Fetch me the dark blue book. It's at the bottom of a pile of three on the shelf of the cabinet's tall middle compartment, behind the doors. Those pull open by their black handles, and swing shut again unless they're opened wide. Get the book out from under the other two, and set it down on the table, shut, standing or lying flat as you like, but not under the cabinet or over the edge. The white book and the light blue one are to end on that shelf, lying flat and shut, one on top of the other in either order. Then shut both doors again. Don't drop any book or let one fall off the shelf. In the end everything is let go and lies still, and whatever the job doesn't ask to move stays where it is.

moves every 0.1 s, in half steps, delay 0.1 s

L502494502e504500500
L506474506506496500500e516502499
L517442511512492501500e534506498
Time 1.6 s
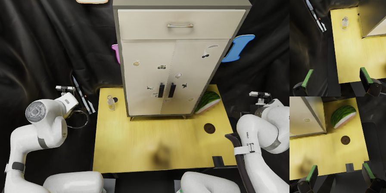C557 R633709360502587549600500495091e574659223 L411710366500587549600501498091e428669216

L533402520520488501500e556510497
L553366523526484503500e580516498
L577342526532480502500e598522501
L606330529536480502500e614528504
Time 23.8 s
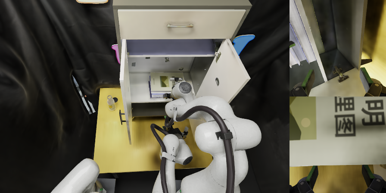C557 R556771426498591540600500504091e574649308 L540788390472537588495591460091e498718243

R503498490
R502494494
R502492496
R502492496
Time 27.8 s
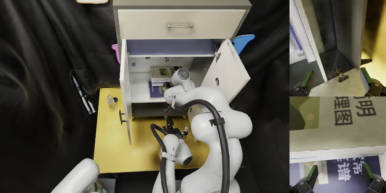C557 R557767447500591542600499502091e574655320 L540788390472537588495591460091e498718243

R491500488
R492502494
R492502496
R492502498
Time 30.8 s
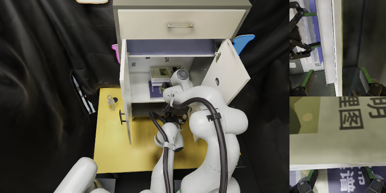C557 R556773451498592540600500505091e574659325 L544779418486515598502599486091e503735258

R499458562506504502500 L510508574e514494577
R499448564506504502500 L513508565e512488571
R499442564508504502500 L515504561
R499444564508504502500 L513502549
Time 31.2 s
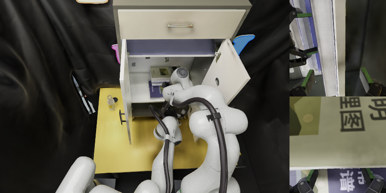C557 R556772451499592538600499506091e574659325 L543780428487513598501599487091e504736267

R501444562510506503500 L510500546
R501442562510504503500 L510500542e507474550
R501440562512504503500 L510500538e506470548
R503440562512504501500 L508500536
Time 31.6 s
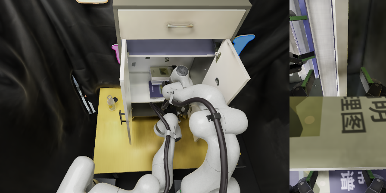C557 R555771452498593537600500505091e574659325 L544780433488513598500599487091e505736273

R503440562512504501500 L508496534496496496500
R503442562512504501500 L506496532496496496500
R503442560512504501500 L506494532496496496500
R505444560512504501500 L506494530496496496500e504456542
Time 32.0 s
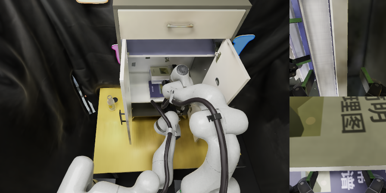C557 R555769452498593537600500505091e574659325 L544781437488512599500599488091e505735277

R505446558510504501500 L505492524498496496500e504456536
R505450558510504501500 L505492518496494494500
R505454558510504501500 L505492512496494492500
R505454556510504501500 L502494508496492494500
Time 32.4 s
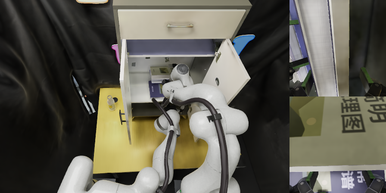C557 R555767452498593538600500505091e574659324 L544781439489512599499599488091e505734279

R505456556510504501500 L500494508496492494500
R505456556510504501500 L500496508496494496500
R505456556512504501500 L500496506496496496500
R505456556512504501500 L500498504
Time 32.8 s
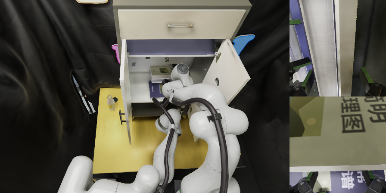C557 R555767452498593537600500505091e574659324 L545780440487513598502599487091e506731281

R505456556512502501500
R505456556512502501500
R505456556512502501500 L500504498
R505456556512502501500
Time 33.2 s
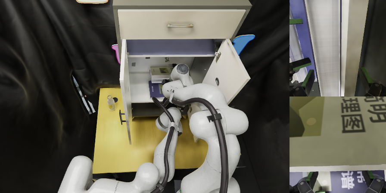C557 R555767452498593537600500505091e574659324 L545780440486515598504599485091e506729282

R505456556512504501500
R505456556512504501500
R505456556512504501500
R505456556512504501500 L500514500
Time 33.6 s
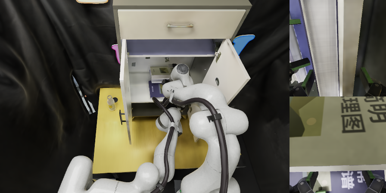C557 R555767452498593537600500505091e574659324 L545780440486515598503599485091e506729282

R505456556512504501500 L500534500
R505456556512504501500 L500554498
R505456556512504501500 L500568498
R505456556512504501500 L502574498e495536516
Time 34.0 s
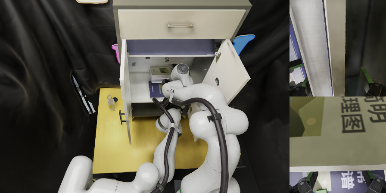C557 R555767452498593537600500505091e574659324 L544783439486515598501599485091e506730282

R505456556512504501500 L504590494e495534518
R505456556512504501500 L503592488498504496500
R505456556512502501500 L505592482494504494500
R505456556512504501500 L505592474490506495500
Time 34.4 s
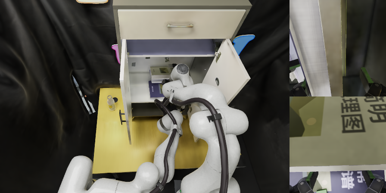C557 R555767452498593537600500505091e574659324 L544783440484509598500600491091e505731283

R505456556512504501500 L504592468490506495500e500500502
R505456556512502501500 L504592462490506495500e500494498
R505456556512504501500 L506594454488504495500
R505456556512504501500 L505594448484504493500
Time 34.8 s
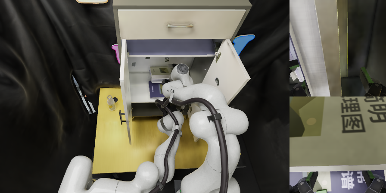C557 R555767452498593537600500505091e574659324 L544783440485506599499600493091e505731283

R505456556512504501500 L507592444482504493500
R505456556512504501500 L507592440482504493500
R505456556512504501500 L505590436482504493500e503478478
R505456556512504501500 L504590430482504493500e503474476
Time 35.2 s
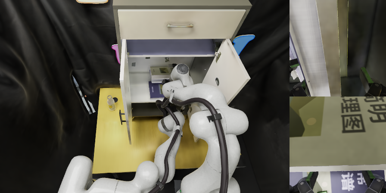C557 R555767452498593537600500505091e574659324 L544783439485506599500600494091e506729283

R505456556512504501500 L504588428482504493500
R505456556512502501500 L504588426482504493500
R505456556512504501500 L502590426482504495500
R505456556512504501500 L500588426484504495500e502482468
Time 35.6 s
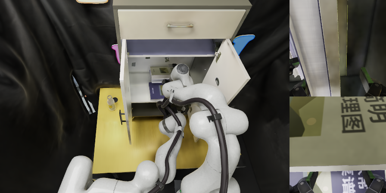C557 R555767452498593537600500505091e574659324 L545783436485506599500600494091e506726282

R505456556512502501500 L498588428484504495500e500482470
R505456556512502501500 L498586428482504495500
R505456556512504501500 L496590428482504495500e500482470
R505456556512502501500 L494592422482502495500e500480468
